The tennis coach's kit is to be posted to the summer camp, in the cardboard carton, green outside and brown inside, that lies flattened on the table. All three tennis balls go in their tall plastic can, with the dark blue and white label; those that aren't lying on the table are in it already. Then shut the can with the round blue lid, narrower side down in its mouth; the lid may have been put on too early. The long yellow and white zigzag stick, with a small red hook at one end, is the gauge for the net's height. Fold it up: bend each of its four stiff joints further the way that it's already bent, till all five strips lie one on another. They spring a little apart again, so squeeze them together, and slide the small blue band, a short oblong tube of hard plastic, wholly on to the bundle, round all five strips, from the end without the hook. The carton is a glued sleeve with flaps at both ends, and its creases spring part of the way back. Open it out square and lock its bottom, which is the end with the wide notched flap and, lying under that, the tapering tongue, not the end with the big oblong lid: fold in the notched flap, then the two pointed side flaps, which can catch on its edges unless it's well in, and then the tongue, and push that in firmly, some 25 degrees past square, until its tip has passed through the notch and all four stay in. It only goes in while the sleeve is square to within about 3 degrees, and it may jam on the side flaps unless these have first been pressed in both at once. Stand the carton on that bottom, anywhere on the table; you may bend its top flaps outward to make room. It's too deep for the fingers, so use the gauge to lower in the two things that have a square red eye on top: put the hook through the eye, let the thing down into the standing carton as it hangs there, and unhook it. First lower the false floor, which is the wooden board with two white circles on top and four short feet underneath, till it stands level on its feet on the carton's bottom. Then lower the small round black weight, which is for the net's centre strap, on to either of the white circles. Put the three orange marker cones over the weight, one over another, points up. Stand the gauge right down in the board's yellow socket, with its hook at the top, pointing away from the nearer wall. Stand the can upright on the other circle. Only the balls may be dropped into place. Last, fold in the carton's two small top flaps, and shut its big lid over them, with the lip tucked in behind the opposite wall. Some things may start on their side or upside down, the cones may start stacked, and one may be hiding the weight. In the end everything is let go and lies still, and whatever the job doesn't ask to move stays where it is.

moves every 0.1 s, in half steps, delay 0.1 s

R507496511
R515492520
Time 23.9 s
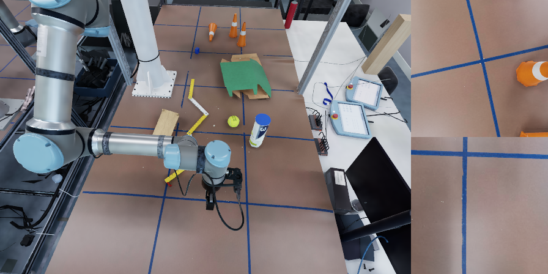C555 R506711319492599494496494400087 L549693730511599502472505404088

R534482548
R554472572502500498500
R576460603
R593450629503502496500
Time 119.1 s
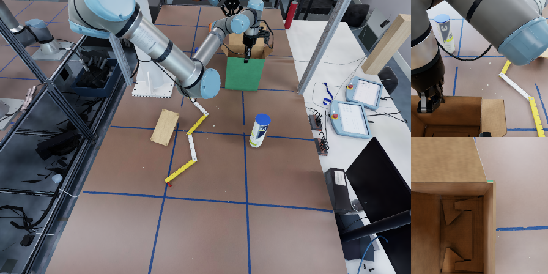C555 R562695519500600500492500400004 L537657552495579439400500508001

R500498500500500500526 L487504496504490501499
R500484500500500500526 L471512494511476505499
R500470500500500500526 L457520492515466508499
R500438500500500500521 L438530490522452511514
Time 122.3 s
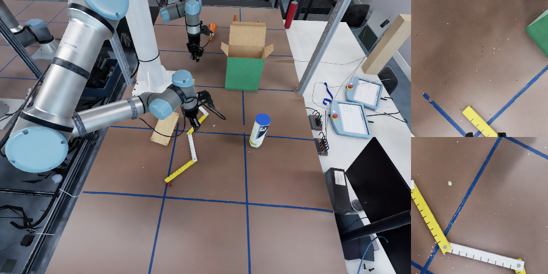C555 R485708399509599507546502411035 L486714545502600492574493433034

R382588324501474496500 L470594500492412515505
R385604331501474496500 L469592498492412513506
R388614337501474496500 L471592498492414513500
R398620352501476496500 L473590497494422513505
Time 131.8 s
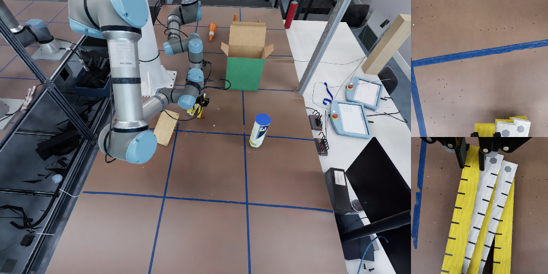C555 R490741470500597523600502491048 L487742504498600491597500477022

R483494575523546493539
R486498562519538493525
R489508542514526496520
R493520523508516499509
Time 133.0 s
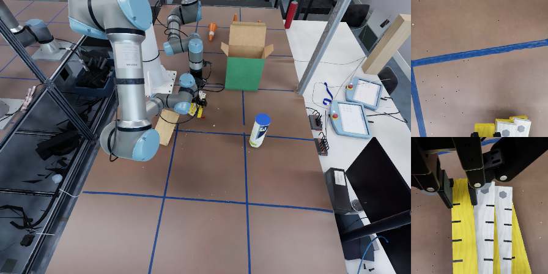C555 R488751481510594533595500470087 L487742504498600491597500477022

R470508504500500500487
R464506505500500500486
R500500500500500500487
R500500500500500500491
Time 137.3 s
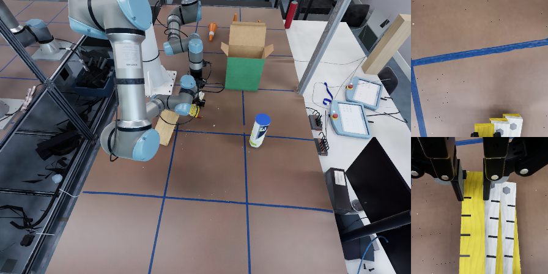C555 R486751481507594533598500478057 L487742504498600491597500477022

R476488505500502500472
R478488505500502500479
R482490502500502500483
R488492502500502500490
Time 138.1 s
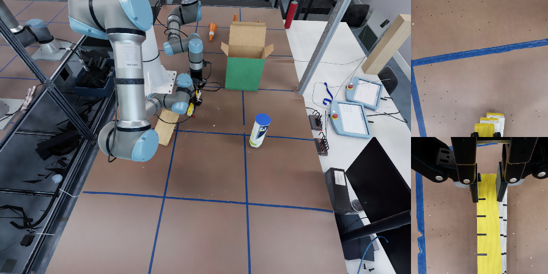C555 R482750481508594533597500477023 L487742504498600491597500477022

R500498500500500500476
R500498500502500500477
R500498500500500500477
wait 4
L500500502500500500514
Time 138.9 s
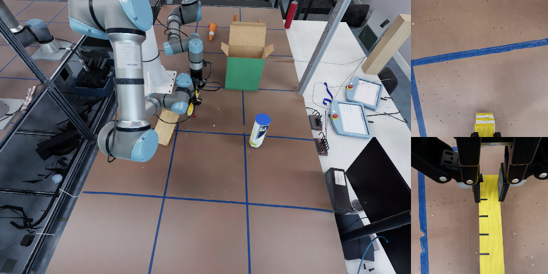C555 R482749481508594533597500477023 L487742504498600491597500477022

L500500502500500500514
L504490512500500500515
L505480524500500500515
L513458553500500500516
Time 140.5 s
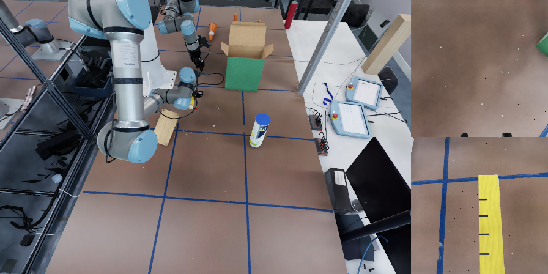C555 R483734489501589545600503492023 L492734558525596509552495415044

R534436687532458500490 L481502680520594455500
R537440693532458500490 L469502681511590446500
R537442691532458500490 L461500683502588439500
R534448669528462500490 L449496684496586436506
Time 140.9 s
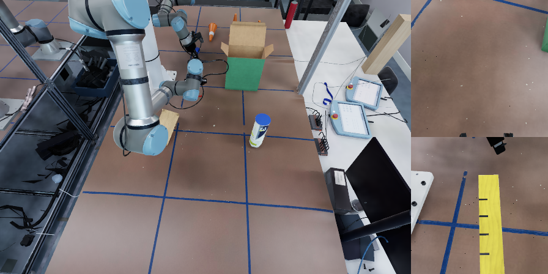C555 R487726511492583556599503510023 L490736580546589503515496401046

R529454649524468499490 L441494685492586435506
R523464616518474500490 L435492686489586433507
R518472588514480500490 L433490686489586433507
R511482557510488501490 L445500685490578439506
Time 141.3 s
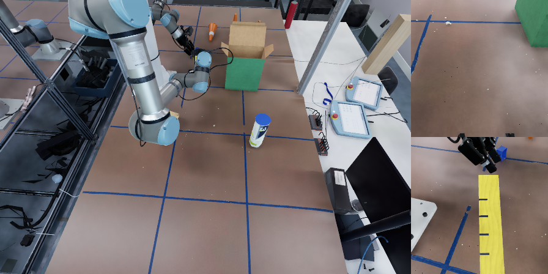C555 R491721528485577562597501523023 L482737601565573479476494403052

R507490535506492499490 L461508681491570443500
R504496518 L485522665495550458500
R501498510 L505534651496534470500
R501500504 L516536625498520482500
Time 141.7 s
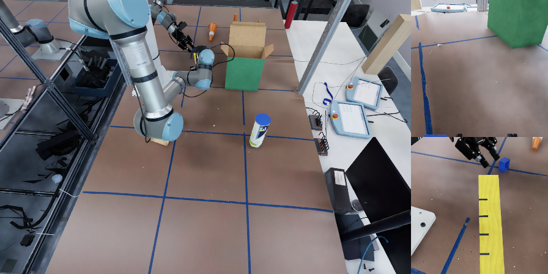C555 R492720532483576563597500526023 L478739619570558459451498413055

L522534594499510490500
L518524560499504494500
L511516535
L507508519
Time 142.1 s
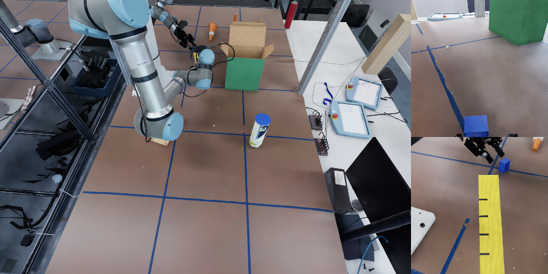C555 R492720532483576563596500526023 L480742630571555456447500415055

L503504510
L502502504
hold
hold
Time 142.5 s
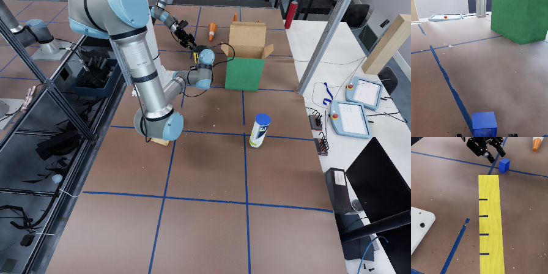C555 R492720532483576563596500526023 L480743631571555456447500415055

hold
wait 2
L505502495500494500500
L511508491500488502500
L524516483500486502500
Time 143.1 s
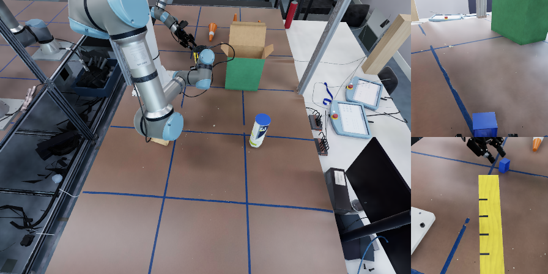C555 R492720532483576563596500526023 L481743631572554457448500414055

L533524478500488502500
L537526477500492500500
L536526479
L526522486
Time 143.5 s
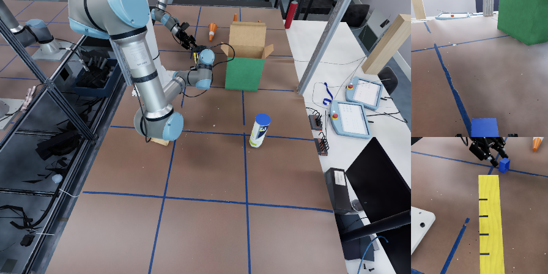C555 R492720532483576563597500526023 L485746629574555460453500412055

L517514490
L509508495500498500460
L504504498500500500460
L502502500500500502460
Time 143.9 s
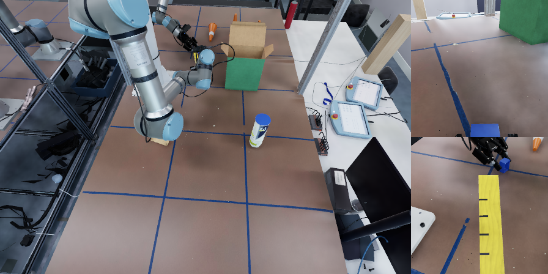C555 R492720532483576563597500526023 L487747627574554461453500412055

hold
L500502500500500502460
L500500500500500500467
L498500500500500500470
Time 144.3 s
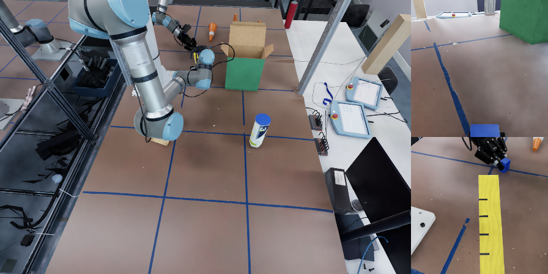C555 R492720532483576563597500526023 L487747627574555461453500412031

L498500500500500500470
L498488500502504502470
L498474500502508502490
L498442496507518505490
L497416492509526507490
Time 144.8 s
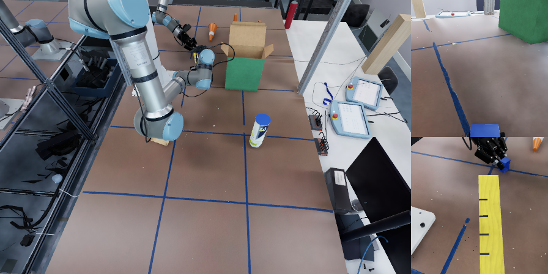C555 R492720532483576563596500526023 L487746627573556460451500413031

L494396471513536510490
L494382450516542512490
L491380412518548514490
L487382383520554516490
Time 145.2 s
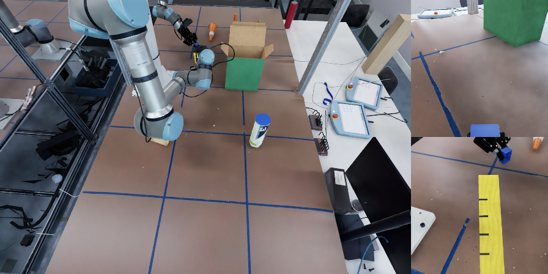C555 R492720532483576563596500526023 L486734623563562453439502421030

L483382357520558516490
L481384341522560517490
L480382331522562517490
L479380325522562517490
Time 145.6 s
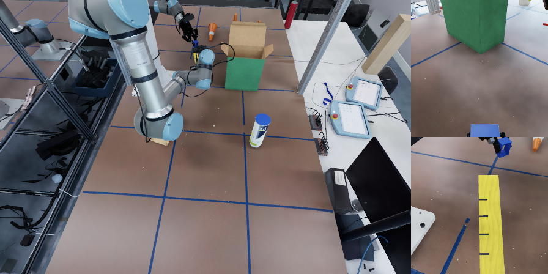C555 R492720532483576563596500526023 L484720606546570446421504438030

L480384329520560518490
L481388337520560518490
L486406348518552516490
L490424360516548514490
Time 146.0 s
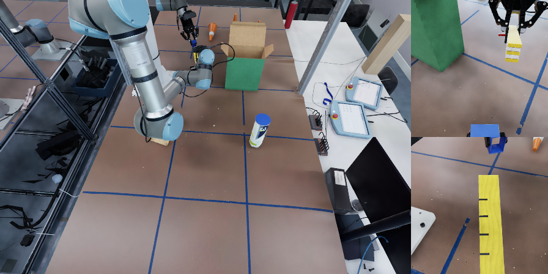C555 R492720532483576563596500526023 L481708585526578444408502460030

L500452375511534509490
L508478388507522505490
L512496410504512501490
L513508428
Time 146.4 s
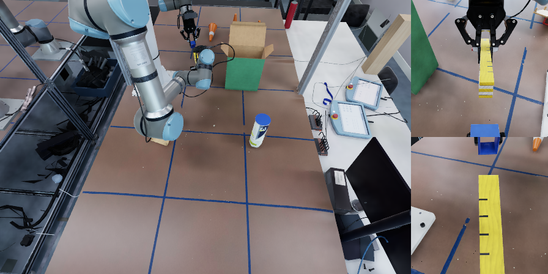C555 R492720532483576563596500526023 L481702571516582445404500473030

L510510452
L508508471
L506504483
L503502492
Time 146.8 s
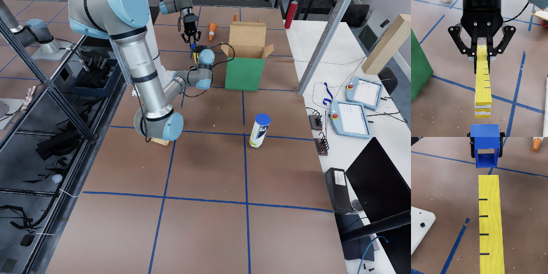C555 R492720532483576563596500526023 L482703566515582445403500474030

L503500496
hold
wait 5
L503504492
L506508483502500502490
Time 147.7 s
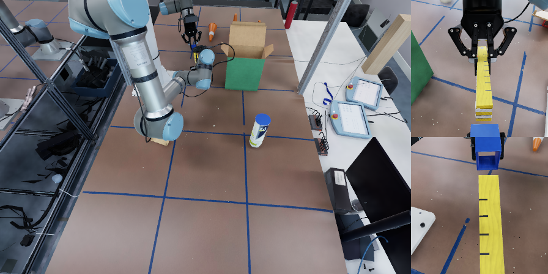C555 R492720532483576563596500526023 L482704565515582445403500474030

L507510475
L509512473504500503490
L508512471
L507512473
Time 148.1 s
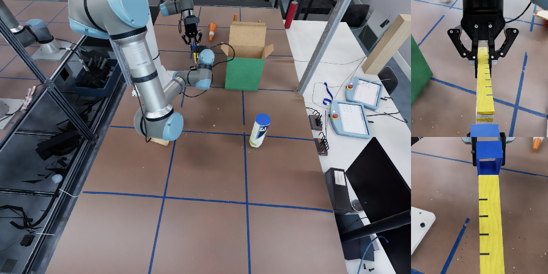C555 R492720532483576563596500526023 L484705562515583446403500474030

L507510473
L505510475
L505510475
L505512475
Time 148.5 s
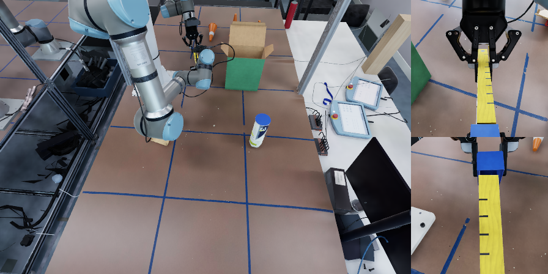C555 R492720532483576563596500526023 L484706559514583447403500474030

L508514467
L511518460
L514522450
L515524444
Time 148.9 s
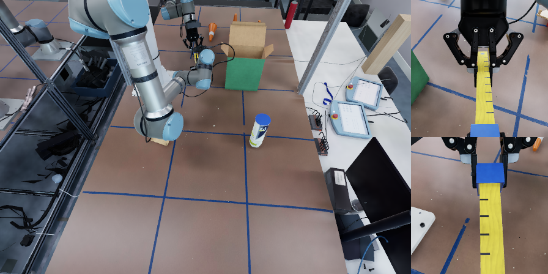C555 R492720532483576563597500526023 L485708555514583447403500474030

L516526439
L516526437
L515524442
L513522446
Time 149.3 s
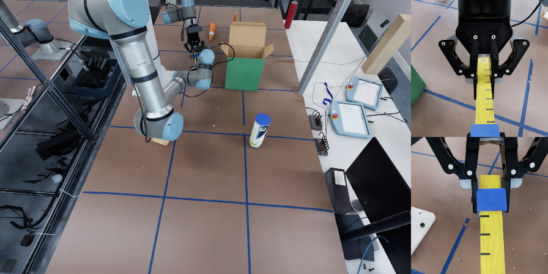C555 R492720532483576563597500526023 L487711547514583447403500474030

L511516462
L507510475
L504506485
L503502494
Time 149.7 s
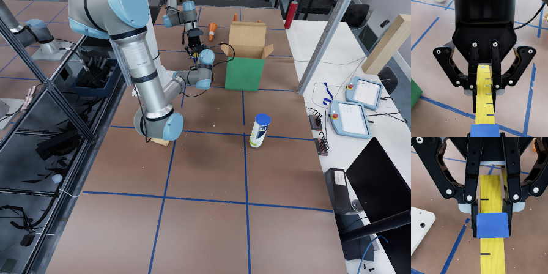C555 R492720532483576563596500526023 L488713543514583447403500474030

hold
hold
hold
hold
L500500500500500500514
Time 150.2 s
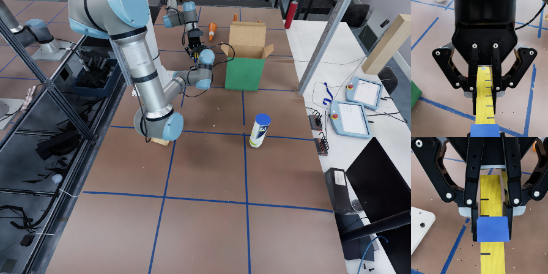C555 R492720532483576563597500526023 L489713543514583447403500474030

L500500500500500500511
L500498502494500499511
L499498504486500498511
L497494508467500492511
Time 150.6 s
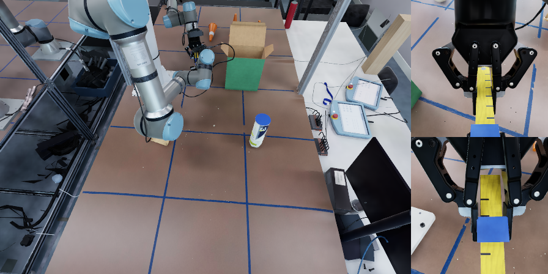C555 R492720532483576563596500526023 L489713542514583446403500474043

L494494515452500490500
L490490517436500486500
L491488523425500483500
L491488523427500483500
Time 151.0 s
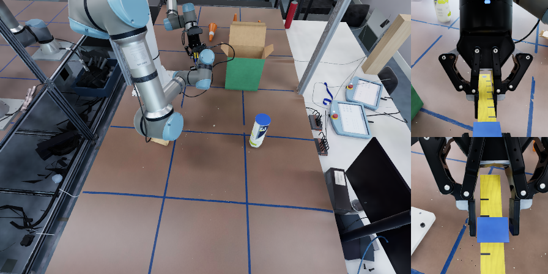C555 R492720532483576563596500526023 L489712543518569430403499474041

L491488525431500485500
L491490523444500489500
L492492519457500492500
L492496515471500496500
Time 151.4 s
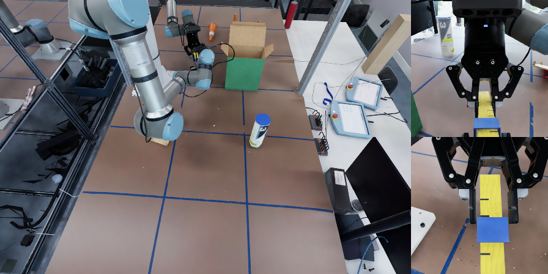C555 R492720532483576563596500526023 L488710546522546414403498474041

L493498511483500496500
L495500507490500499460
L494500503496500499460
L494500503498500500460
